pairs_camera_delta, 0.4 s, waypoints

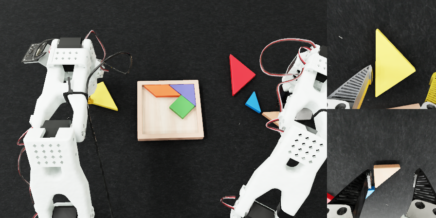R 224 10 571, -7 47 88, 8 88 -47, 41. L -131 -32 579, -4 42 91, 29 -86 41, 56. Camera 540, 3 -43 -90

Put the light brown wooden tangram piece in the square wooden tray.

R: position x=-1 y=+0 z=+4 rotation rx=+0.5 ry=+0.2 rz=-0.2 grip=-1 | L: position x=+0 y=+0 z=+1 rotation rx=-0.1 ry=+0.0 rz=+0.0 grip=+1
